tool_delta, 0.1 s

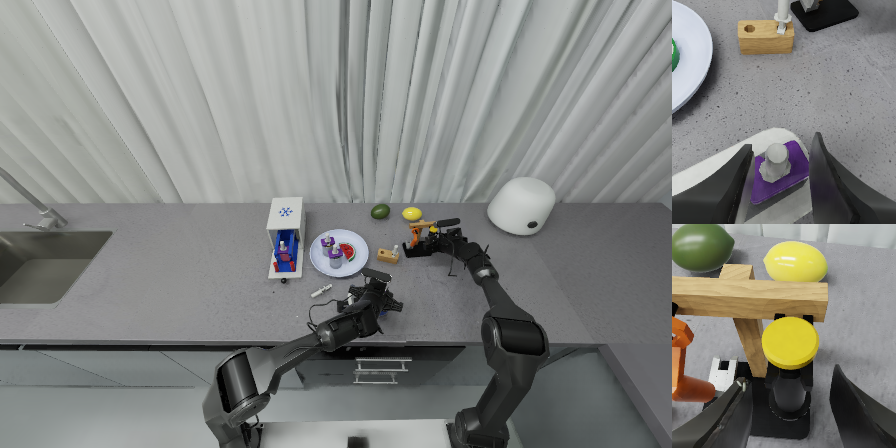R 332 721 599, -16 59 79, 98 0 19, 42. L 113 696 382, 30 68 67, 91 0 -41, 31. Camera 822, -2 73 68, 100 2 0

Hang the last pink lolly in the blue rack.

R499500513500500499499 L497499513501500500499
